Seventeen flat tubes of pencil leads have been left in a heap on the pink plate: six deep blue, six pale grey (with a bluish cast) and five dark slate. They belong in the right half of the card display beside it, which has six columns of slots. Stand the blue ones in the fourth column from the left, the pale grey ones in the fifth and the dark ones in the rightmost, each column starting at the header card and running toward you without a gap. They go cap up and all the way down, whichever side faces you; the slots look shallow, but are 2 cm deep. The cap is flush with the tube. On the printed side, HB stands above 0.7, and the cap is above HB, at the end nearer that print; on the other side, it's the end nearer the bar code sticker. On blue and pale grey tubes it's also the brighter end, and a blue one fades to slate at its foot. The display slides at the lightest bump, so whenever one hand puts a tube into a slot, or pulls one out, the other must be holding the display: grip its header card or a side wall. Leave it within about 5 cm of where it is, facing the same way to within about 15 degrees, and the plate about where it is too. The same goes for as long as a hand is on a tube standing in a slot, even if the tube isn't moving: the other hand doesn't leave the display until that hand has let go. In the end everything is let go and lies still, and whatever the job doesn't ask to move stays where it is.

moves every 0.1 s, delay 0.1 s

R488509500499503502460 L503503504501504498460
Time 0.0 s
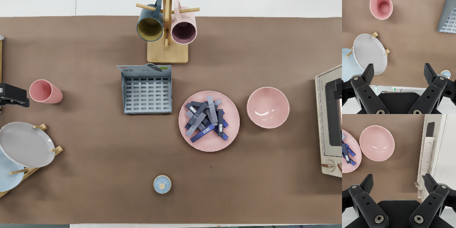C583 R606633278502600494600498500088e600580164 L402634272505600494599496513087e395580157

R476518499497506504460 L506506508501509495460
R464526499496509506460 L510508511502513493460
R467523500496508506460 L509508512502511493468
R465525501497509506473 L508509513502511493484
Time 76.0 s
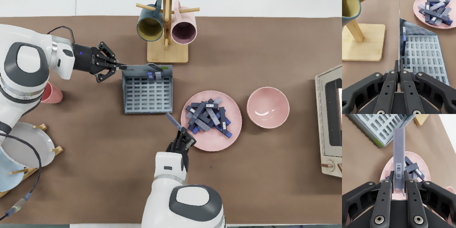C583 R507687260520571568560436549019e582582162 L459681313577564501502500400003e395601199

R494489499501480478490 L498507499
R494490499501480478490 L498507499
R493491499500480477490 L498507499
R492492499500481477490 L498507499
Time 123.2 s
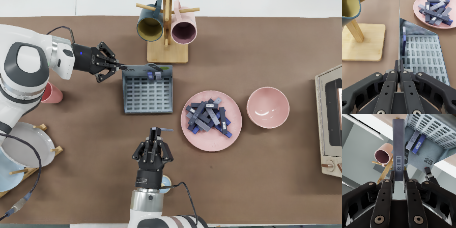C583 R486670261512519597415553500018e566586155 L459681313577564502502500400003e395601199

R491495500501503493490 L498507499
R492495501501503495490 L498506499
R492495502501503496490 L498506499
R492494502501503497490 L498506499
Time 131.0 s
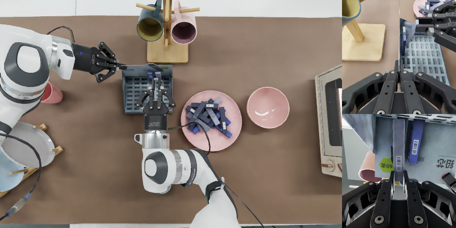C583 R486683303502502600401510502018e548605174 L459681313577564502502500400003e395601199

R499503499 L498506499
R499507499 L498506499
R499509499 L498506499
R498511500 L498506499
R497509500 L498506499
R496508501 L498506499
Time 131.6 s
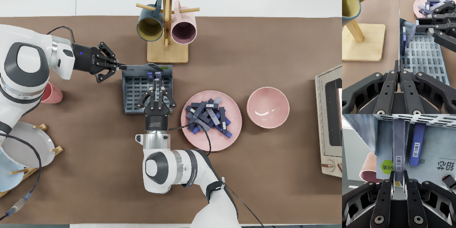C583 R487684303502503600401511502018e548605174 L459681313577564502502500400003e395601199

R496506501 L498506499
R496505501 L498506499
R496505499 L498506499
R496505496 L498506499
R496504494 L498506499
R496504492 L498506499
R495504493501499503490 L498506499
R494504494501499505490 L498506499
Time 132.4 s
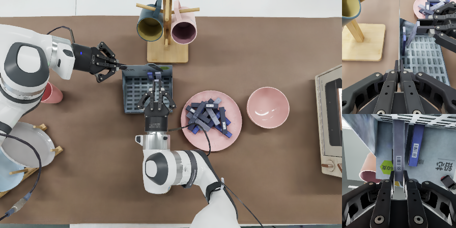C583 R486685302502503600401511501018e548605174 L459681313577564502502500400003e395601199

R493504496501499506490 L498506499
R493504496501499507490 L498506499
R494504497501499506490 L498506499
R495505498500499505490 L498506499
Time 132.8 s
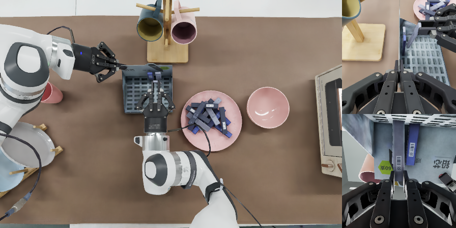C583 R486685302501503600400506501018e548605173 L459681313577564502502500400003e395601199

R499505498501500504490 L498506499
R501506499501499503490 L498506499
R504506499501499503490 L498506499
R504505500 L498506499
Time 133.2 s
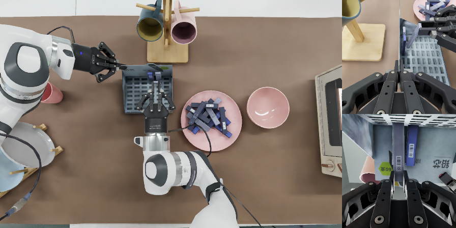C583 R486686301500503600400504500018e548605173 L459681313577564502502500400003e395601199

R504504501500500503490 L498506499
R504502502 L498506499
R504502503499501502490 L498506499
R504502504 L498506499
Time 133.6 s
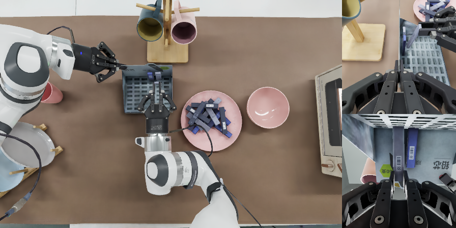C583 R486687301499503600400503499018e548605174 L459681313577564502502500400003e395601199

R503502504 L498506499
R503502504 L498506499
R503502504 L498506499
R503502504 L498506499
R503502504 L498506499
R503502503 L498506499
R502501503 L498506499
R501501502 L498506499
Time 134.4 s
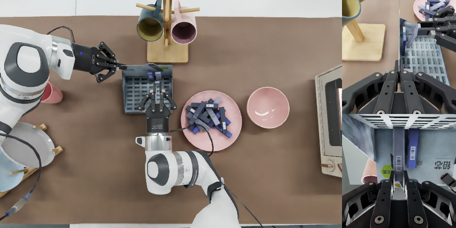C583 R487687302500503600400502500018e548604174 L459681313577564502502500400003e395601199

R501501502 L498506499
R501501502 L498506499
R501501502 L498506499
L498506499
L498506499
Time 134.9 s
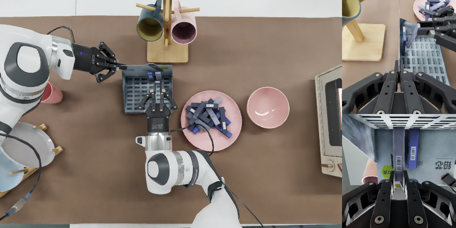C583 R487687302500504600400501500018e548604174 L459681313577564502502500400003e395601199

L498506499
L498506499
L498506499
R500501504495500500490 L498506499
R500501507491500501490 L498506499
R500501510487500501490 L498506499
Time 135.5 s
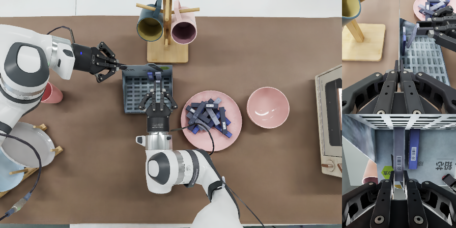C583 R487687303500505600400501500018e549604175 L459681313577564502502500400003e395601199

R499500511485500500490 L498506499
R498498506489501499514 L498506499
R498497501493501499514 L498506499
R498497498497501499514 L498506499
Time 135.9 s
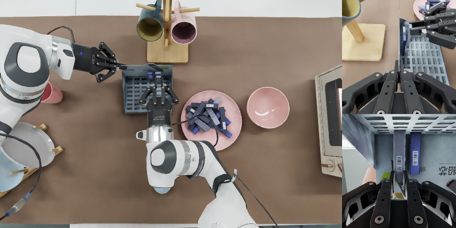C583 R488688307498518598400499498020e552603177 L459681313577564502502500400003e395601199

R497498496498501499509 L498506499
R495498494 L497506499
R494498493 L497506499
R494497494 L498506499
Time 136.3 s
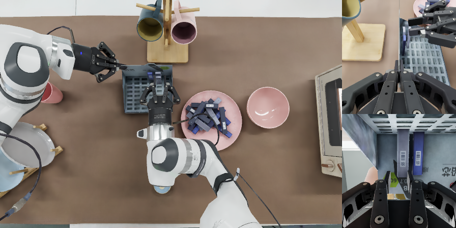C583 R489688307499519598400500499032e552603177 L459681313577564502502500400003e395601199

R495497496 L498506499
R498498498 L497506499
L497506499
L498506499
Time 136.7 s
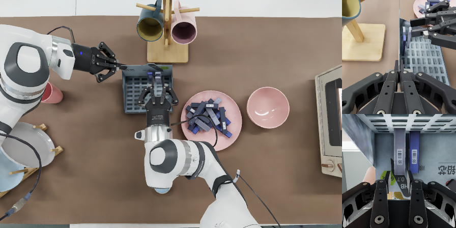C583 R487687306499520598400500499032e552602177 L459681313577564502502500400003e395601199

R500492488499500500500 L498506499
R500483477497501501500 L497506499
R503476470490502502500 L498506499
R508472465483503504500 L498506499
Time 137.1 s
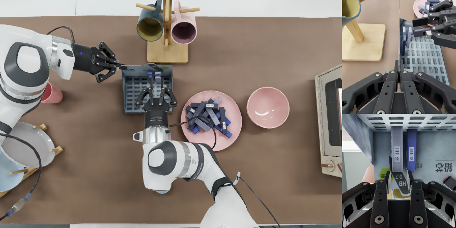C583 R486685304500522597400499500032e554601176 L459681313577564502502500400003e395601199

R516477466478504505500 L497506499
R523482469477505506500 L498506499
R529492471477506506500 L498506499
R532500473477508506500 L497506499
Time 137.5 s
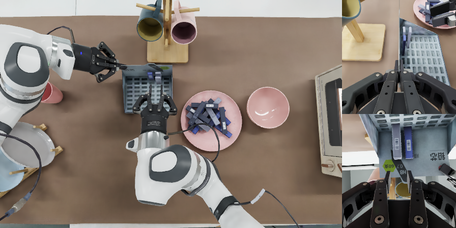C583 R487678295503543590400494506032e562593171 L459681313577564502502500400003e395601199

R533507473476509506500 L497506499
R532509473477510505500 L498506499
R531512473477510504500 L498506499
R531513473477511504500 L497506499
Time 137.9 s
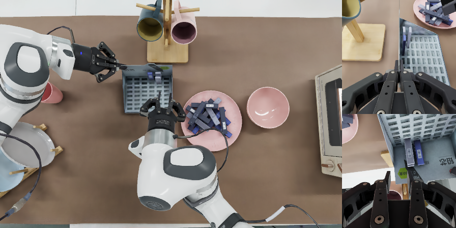C583 R494677288507564576402490517032e570588168 L459681313577564502502500400003e395601199

R533516473478512502500 L497506499
R534517472478513501500 L498506499
R534520471478514500500 L498506499
R534521471478515499500 L497506499
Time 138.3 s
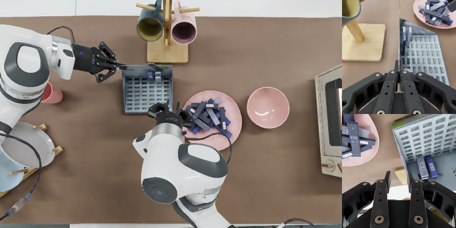C583 R501681281510581558405491530032e573586167 L459681313577564502502500400003e395601199

R533522472478515498500 L497506499
R532523473478515498500 L497506499
R531525476478515497500 L498506499
R530527477478516496500 L498506499
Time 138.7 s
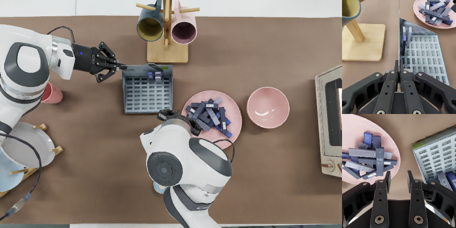C583 R509687273516592535410499544032e575585167 L459681313577564502502500400003e395601199

R521521486485512496500 L497506499
R514525494490508496500 L497506499
R508530498493506496500 L497506499
R507530499494505496500 L497506499
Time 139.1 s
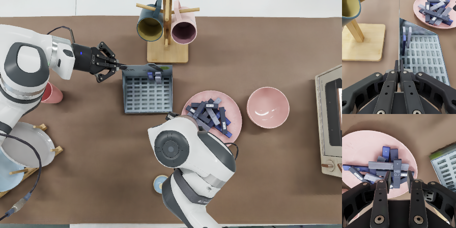C583 R514691267519596520415506552032e575586168 L459681313577564502502500400003e395601199

R506530501496504496500 L498506499
R505527503497503497500 L498506499
R504524504498503497500 L498506499
R503519504499503498500 L497506499
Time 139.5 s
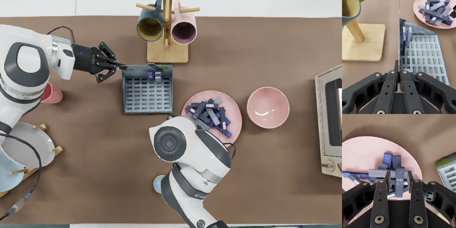C583 R515697266521596516416510553032e573587170 L459681313577564502502500400003e395601199

R503518505499503498500 L497506499
R502517505500503498500 L498506499
R503518504500503499500 L498506499
R503519504500503499500 L497506499
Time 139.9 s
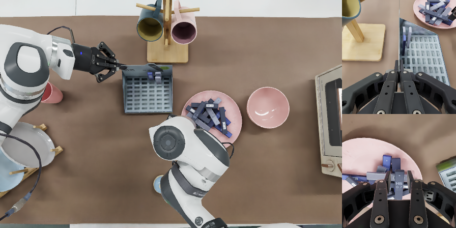C583 R515700266522596516416510553032e572588171 L459681313577564502502500400003e395601199

R504521504499503498500 L497506499
R505519503499503498500 L498506499
R505516502499503498500 L498506499
R504513503500503499500 L497506499
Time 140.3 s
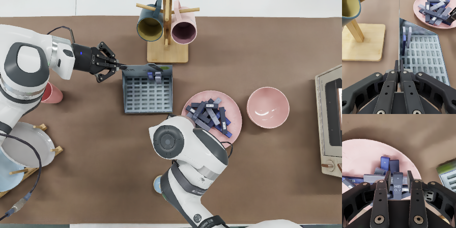C583 R515702267522596516415511552032e571589172 L459681313577564502502500400003e395601199

R504511502500504499500 L497506499
R505510502500504499500 L497506499
R505511502499504498500 L497506499
R504510501500504498500 L498506499
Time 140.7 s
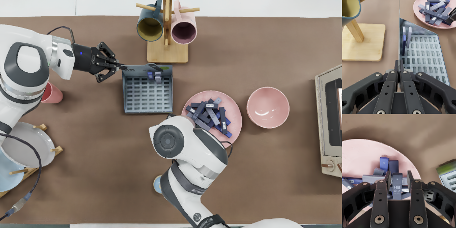C583 R515703267522596516416510553032e571589173 L459681313577564502502500400003e395601199

R503507501500503498500 L498506499
R501503501 L497506499
R500499502 L497506499
R500497503 L497506499
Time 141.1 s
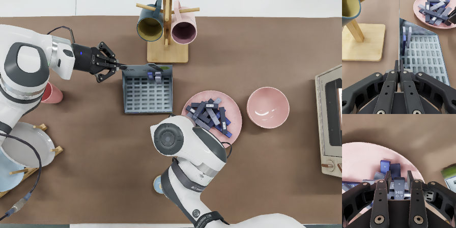C583 R516706267523596514417512555032e570590174 L459681313577564502502500400003e395601199

R501496503 L498506499
R502497502 L498506499
R502499501 L497506499
R502499501 L498506499
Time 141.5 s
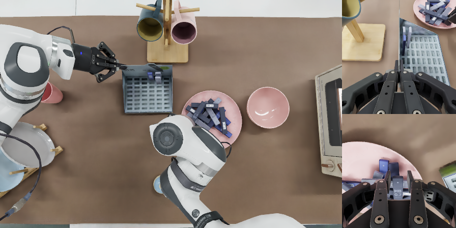C583 R515705267523596514418511555032e570590174 L459681313577564502502500400003e395601199

R502500501 L497506499
L497506499
L497506499
L498506499
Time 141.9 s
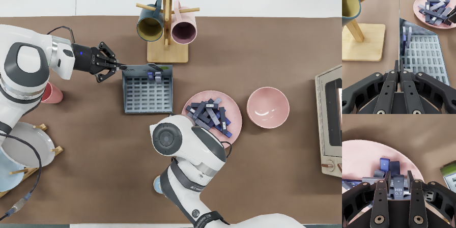C583 R516705267524596515417512555032e570590174 L459681313577564502502500400003e395601199

L498506499
R500500500500500501469 L497506499
R500500500500500501469 L498506499
R500500500500500501469 L497506499
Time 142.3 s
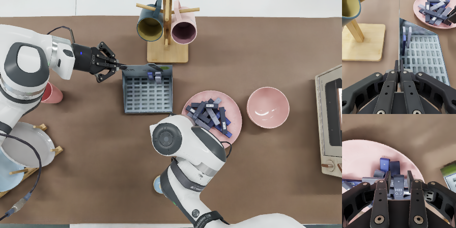C583 R516705267524596515417512555025e570590174 L459681313577564502502500400003e395601199

R500500500500500501483 L497506499
R500500500500500501483 L498506499
R499500500500500501483 L497506499
L498506499
L497506499
L497506499
L498506499
R499489499 L498506499
R500479499 L497506499
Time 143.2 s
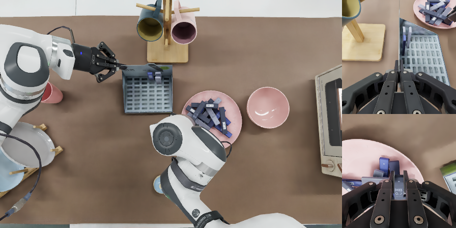C583 R516705268524596515417512555018e570590174 L459681313577564502502500400003e395601199

R498465498502503501490 L497506499
R498454496505506501490 L498506499
R497456492509512502490 L497506499
R495463490513516502490 L497506499
